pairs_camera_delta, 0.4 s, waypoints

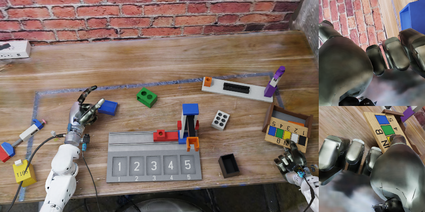R 475 142 1162, -15 -82 55, -3 -55 -83, 35, tips -1 -139 246, 0 -183 248, 12 -136 156, 36 -137 149, 50 -146 133. L -221 -34 1173, 84 -53 9, -38 -45 81, 96, tips -54 119 230, -55 231 225, -16 150 130, 6 152 125, 21 164 111. Camera 1134, 0 -50 -87

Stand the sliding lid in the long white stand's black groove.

R: position x=+1 y=-12 z=+4 rotation rx=+0.1 ry=+0.0 rz=-0.1 grip=+1
